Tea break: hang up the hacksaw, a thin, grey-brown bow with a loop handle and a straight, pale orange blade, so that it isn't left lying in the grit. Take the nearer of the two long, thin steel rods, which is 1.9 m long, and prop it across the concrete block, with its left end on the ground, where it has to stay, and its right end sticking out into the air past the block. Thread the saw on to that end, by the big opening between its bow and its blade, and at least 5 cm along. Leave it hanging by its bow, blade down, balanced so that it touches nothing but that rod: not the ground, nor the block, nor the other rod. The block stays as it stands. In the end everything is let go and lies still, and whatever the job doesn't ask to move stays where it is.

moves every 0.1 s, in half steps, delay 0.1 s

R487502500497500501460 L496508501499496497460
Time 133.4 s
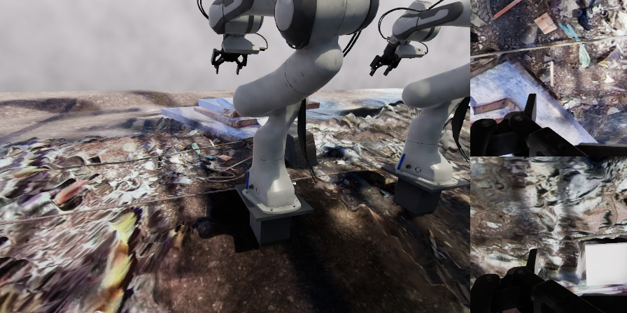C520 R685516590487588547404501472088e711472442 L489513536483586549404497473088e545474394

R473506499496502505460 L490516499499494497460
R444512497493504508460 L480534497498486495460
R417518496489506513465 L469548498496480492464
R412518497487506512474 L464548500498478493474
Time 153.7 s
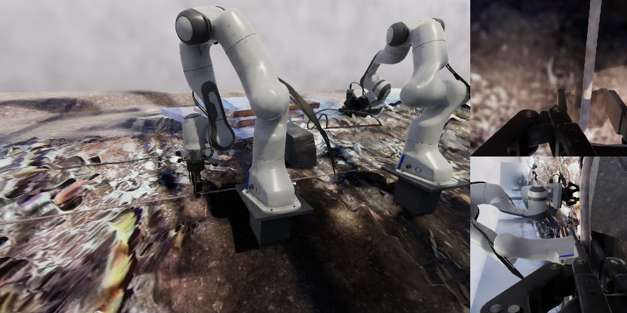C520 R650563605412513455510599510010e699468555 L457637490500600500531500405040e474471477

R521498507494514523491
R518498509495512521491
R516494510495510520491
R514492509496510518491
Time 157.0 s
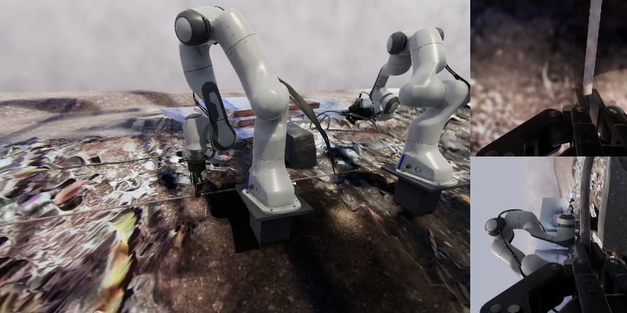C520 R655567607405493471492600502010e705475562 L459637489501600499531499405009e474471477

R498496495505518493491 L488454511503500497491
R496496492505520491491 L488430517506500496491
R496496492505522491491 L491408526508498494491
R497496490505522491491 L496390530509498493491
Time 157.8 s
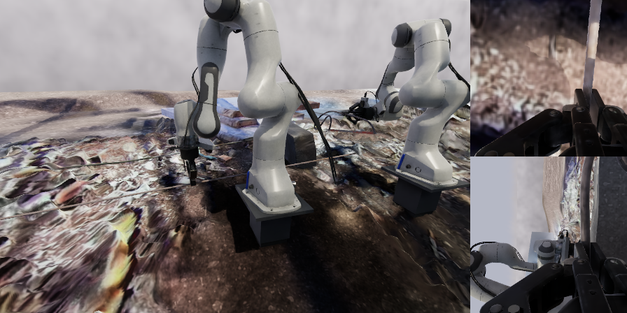C520 R655567607401499489498600504010e705467555 L454621490506600498531496405009e498457480

R496496492505514493491 L508382526512496489491
R496496492505510493491 L500392542512494489491
R496496494505508493491 L493402557512492491491
R498496495504506495491 L485428573511492493491
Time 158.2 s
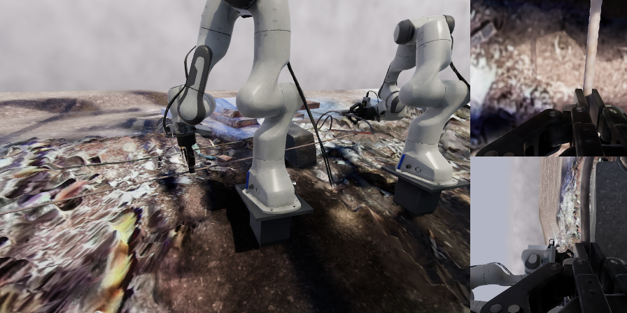C520 R655567607400500496500600505010e705465551 L453608492511599501532497405009e508450467

R497498497504504495491 L475450584508490494491
R497498497504504495491 L466470590505490498491
R497498497502502494491 L466482592503490497491
R497498497 L470490574501492496491
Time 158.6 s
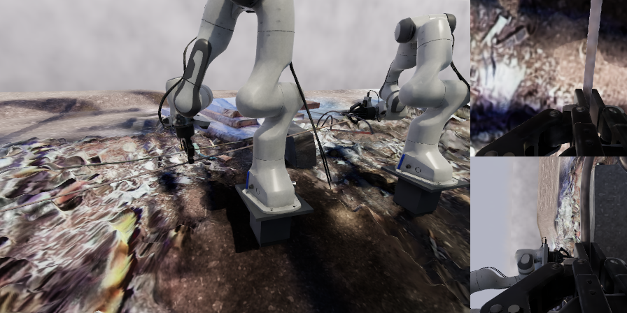C520 R655567607400501498501600506010e705463550 L451602501512599505537500407009e511449463

R496498499 L470496566501494498491
L471498558
L473496554501496498491
L474496550
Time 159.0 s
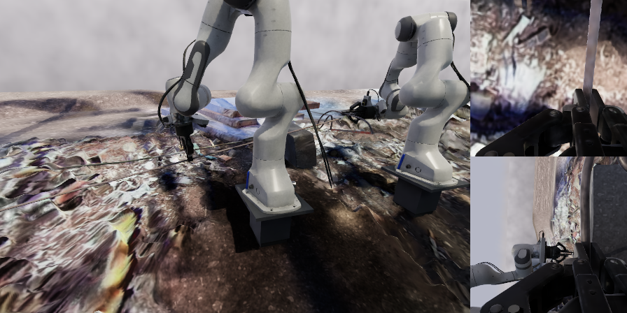C520 R654566606400503499503600507010e704462548 L449602508511599505539500408009e509450469

L475496546503496499491
L478496543
L479496541
L482496538
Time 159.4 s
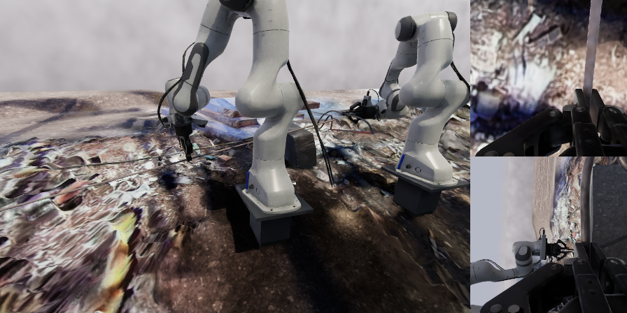C520 R654567606400503499503600507010e704462548 L447603512511599504541499409009e507451472

L482496538503496499491
L482496538
L484494535
L485492531
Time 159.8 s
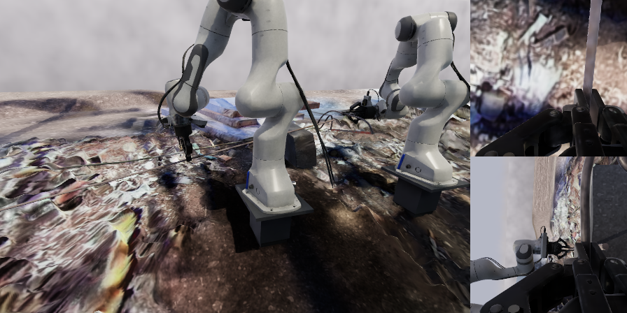C520 R654567606400503499503600507010e704462548 L446604514511599504541499409009e506452475

L486490527
L488488523
L489488519
L493492513
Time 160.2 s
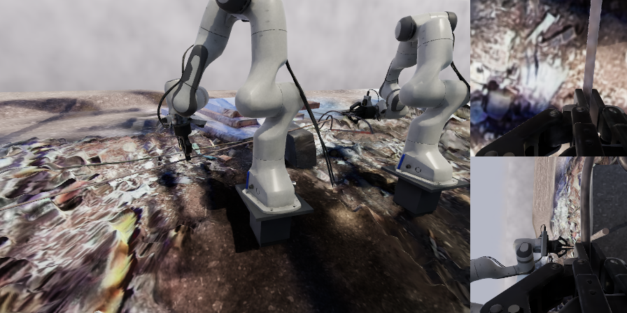C520 R654567606400503499503600506010e704462548 L445604516511599505542500409009e506452476

L498496506
hold
hold
L503500497
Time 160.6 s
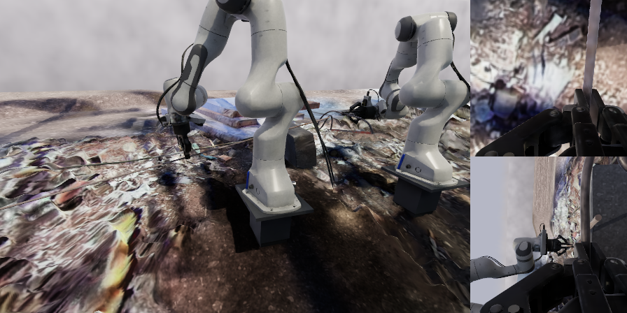C520 R654567606400503499503600506010e704462548 L444603518512599506543500410009e506452476

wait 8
L500502500
L500506500
L500510500
L502514501
L502516501
L500518500499500504491
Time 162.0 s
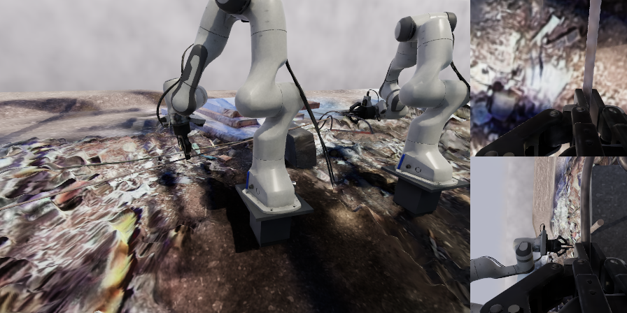C520 R654567607400503499503600506010e704462549 L445604517512599505542500409009e505453477

L499518502
L499518504
L498518506
L498520506
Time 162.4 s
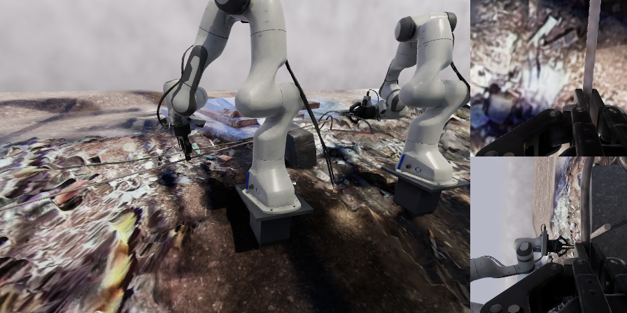C520 R654567607400503499503600506010e704462549 L445605517513599505542499409009e505453477

L500500500500500500491
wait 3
L500500500500500500535
L500498500500500500535
L500498500500500500534
L504500495498500499525
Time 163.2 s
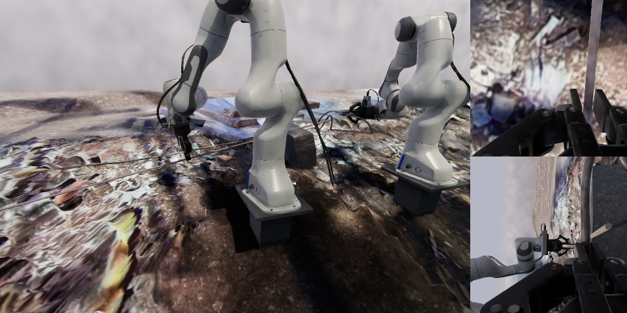C520 R654567606400503499503600506010e704462549 L445604518512599506542500409023e505453477

L507506492498500499517
L507506492498498499508
L505506491
L505506491
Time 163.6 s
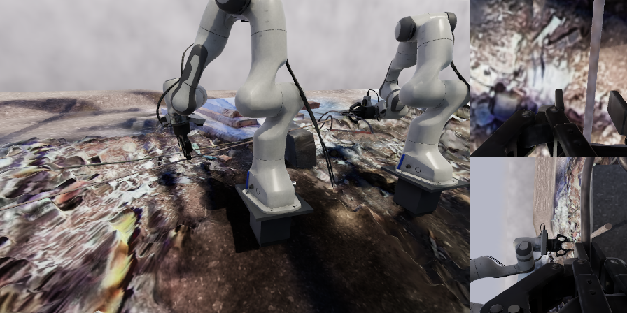C520 R654567606400503499503600506010e704462549 L445604518512599506541500409044e505453477

L505506491
L505506493
L504506495
L501504498
hold
